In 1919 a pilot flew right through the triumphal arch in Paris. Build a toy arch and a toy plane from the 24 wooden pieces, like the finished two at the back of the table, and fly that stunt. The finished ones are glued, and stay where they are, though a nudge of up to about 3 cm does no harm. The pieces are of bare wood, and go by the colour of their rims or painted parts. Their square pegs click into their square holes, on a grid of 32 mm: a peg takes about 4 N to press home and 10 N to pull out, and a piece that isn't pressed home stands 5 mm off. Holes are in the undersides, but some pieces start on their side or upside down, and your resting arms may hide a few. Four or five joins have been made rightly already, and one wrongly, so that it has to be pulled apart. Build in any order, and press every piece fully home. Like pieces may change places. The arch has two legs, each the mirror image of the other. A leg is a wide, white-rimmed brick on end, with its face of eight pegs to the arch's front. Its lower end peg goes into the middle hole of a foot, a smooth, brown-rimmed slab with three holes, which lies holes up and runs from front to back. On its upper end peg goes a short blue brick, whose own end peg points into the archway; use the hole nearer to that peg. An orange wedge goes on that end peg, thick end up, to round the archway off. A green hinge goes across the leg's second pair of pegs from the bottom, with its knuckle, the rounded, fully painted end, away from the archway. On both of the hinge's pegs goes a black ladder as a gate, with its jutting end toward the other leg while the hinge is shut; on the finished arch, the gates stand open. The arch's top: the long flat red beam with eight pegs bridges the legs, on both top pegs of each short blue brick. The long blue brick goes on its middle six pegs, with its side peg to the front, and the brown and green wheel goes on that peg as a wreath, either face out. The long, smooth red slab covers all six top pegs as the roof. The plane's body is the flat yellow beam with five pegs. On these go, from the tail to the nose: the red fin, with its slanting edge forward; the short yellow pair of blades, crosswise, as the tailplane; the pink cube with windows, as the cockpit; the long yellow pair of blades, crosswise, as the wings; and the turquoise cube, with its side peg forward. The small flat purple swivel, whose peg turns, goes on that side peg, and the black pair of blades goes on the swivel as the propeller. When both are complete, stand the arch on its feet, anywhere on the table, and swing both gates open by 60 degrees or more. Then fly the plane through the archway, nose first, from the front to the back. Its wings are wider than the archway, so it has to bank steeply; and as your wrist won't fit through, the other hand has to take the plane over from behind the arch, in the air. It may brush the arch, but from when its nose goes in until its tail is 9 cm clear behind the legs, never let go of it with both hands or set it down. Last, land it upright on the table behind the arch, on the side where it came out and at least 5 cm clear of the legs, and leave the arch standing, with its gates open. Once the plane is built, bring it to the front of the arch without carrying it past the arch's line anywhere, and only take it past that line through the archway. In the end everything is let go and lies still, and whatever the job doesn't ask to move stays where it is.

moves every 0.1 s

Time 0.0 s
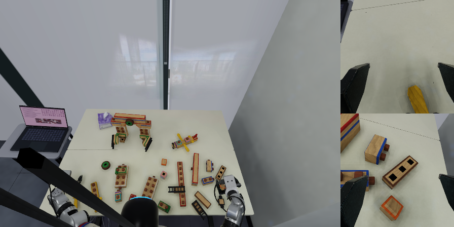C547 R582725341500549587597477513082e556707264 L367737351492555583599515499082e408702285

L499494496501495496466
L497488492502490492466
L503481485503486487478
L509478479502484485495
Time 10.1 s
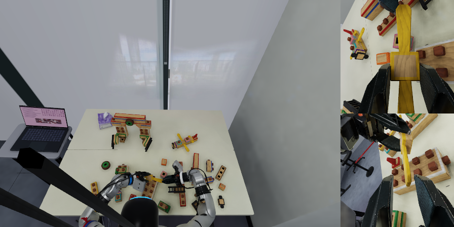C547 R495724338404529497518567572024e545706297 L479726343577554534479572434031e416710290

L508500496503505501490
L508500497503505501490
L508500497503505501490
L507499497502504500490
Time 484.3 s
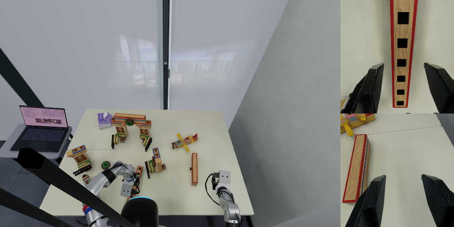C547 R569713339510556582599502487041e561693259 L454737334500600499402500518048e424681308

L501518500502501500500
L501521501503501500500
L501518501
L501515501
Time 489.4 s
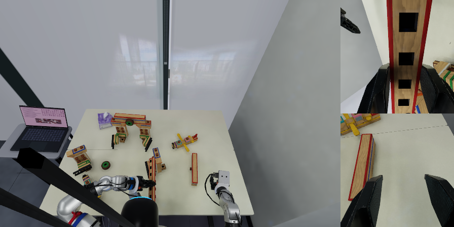C547 R566713339503556583599506492048e561693259 L487701324578560520438577514031e410671293

R464504501500485516500 L515484521512492478490
R463504500500485517500 L512483522512493478490
R463504499500485517500 L510482522513493479490
R463503497500485517500 L507481521514493479490
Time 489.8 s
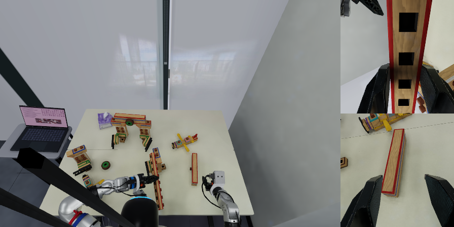C547 R555715339481555581597522507048e561695260 L490698330587540531454588515031e410675294

R464503496500485518500 L505481520514493479490
R464501495500485518500 L502482519515494480490
R465500495500485518500 L501482517515494480490
R465500494500485518500 L497484516516493480490
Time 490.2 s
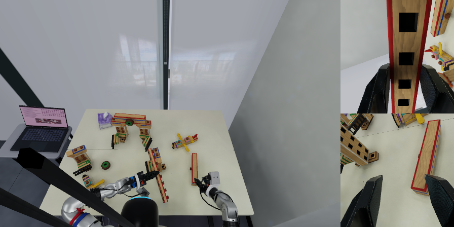C547 R542716337455548575587543525048e560697261 L491695336590511542477595523031e410681295

R465499493500486519500 L495484515516493480490e501523502
R466499491500486519500 L492487513517493481490
R466497491501486519500 L491486511519493481490
R467497490501486518500 L488490508521492482490
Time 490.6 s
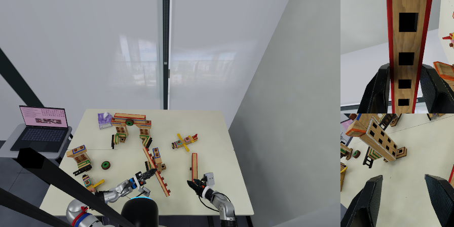C547 R532716335437537568573558536048e559700262 L489695340586489550493595532031e410689295

R467496490501486519500 L487496505520492483490
R469496490500486518500 L487510500519493486490
R471496490500487517500 L489519496519495488490
R478497492500490513500 L492519495516497492490
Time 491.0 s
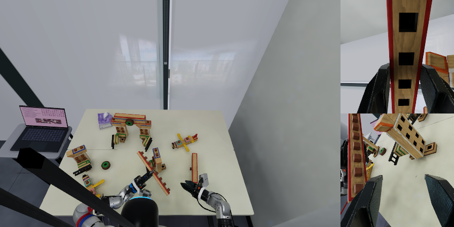C547 R521715332420521556552572547048e558704264 L485702341576464553508587548031e413701295

R476497491500489514500 L495506496512498496490
R473496490500488515500 L497495498508499499490
R469496489499486517500 L500491497505500499490
R471496489499487516500 L501492497504501499490
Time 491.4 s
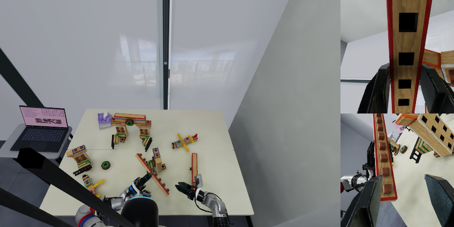C547 R512713329411505545532579553048e556708266 L484704341575460553508585553031e415704294

R477497491499490512500e491514507 L501492497504501499490
R481498493499492508500e492512506 L501492497504502499490
R482498495500493506500 L501493498503501499490
R483497495500494505500 L500494499
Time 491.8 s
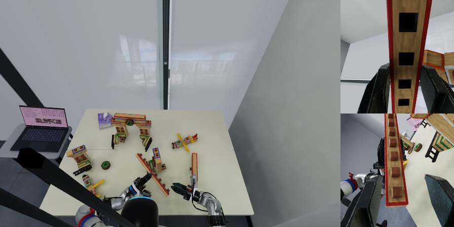C547 R507713328408497539521581554048e553711268 L484704340575459552509584554031e415704294

R485498495500495505500 L500496500
R486497496500495504500 L500498500
R486496496500495504500
R486496496500495504500
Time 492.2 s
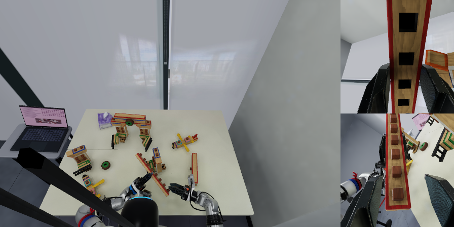C547 R503713327407493536515583554048e552713269 L484702340575458551509583555031e414704294

R486496495500495505500
R489495496501495504500
R492496496501496503500
R494496497501497502500
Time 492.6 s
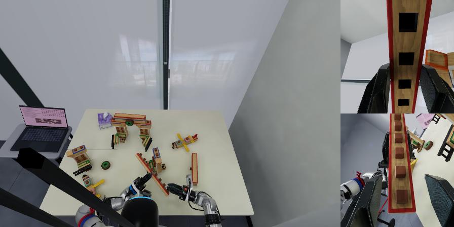C547 R501712327406491533511583555048e551714270 L484702340575458551509583555031e414704294

R495498497
R496497498
R496497498
R496497498
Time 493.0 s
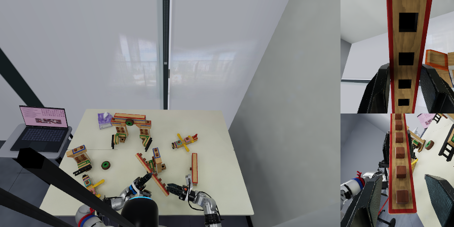C547 R501712327406490533511583555048e551714270 L484702340575458551509583555031e414704294

R497498498
R498498499
hold
hold
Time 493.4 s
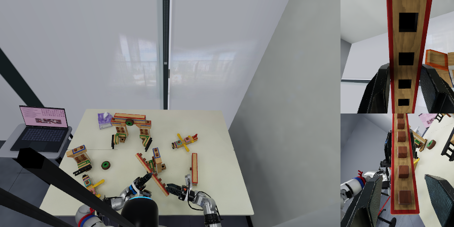C547 R500712326406490532509583555048e551714270 L484702340575458551509583555031e414704294

hold
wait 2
R493500502
R487499504500501499500
R485499505
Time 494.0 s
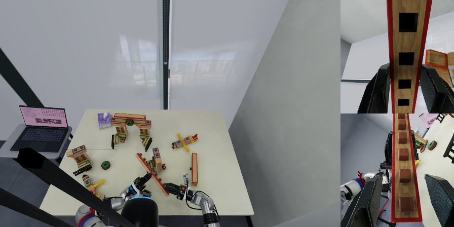C547 R497711327406489532510583556048e550715271 L484702340575458551509583555031e414704294

R487500504
R489500504
R490500503
R492500502
